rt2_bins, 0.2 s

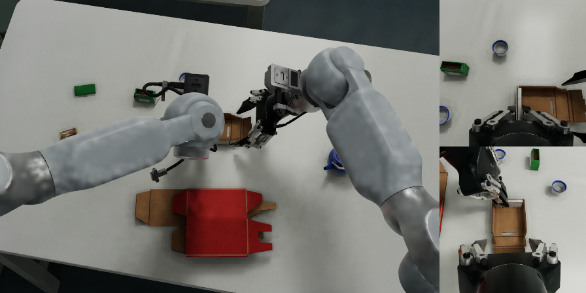R 635 -51 22, 0 53 -85, 100 0 0, 73. L 632 29 16, 38 0 -93, 1 -100 0, 8. Camera 104 -50 1204, 38 3 -92, 7 -100 0

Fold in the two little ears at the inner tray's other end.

0 128 127 128 128 128 128 44 128 128 128 127 128 128 255
